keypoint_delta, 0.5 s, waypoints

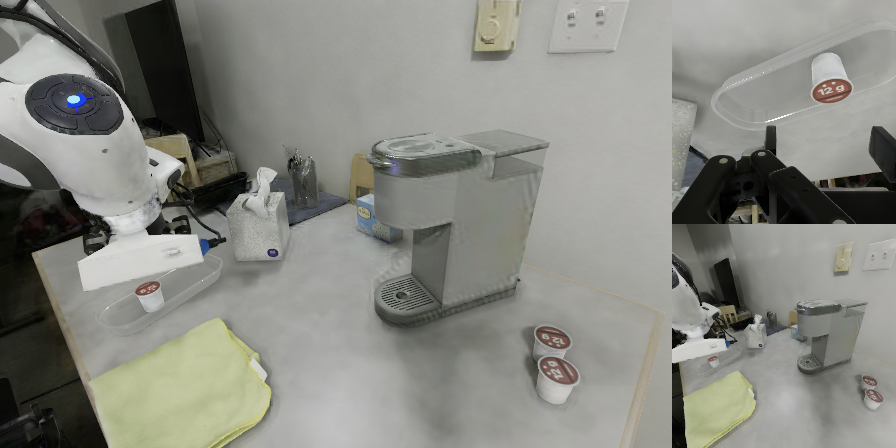R -336 308 501, -29 81 51, -90 -4 -44, 70. Camera 446, -3 46 89, 100 6 0

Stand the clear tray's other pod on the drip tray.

R483524520476488515483493486
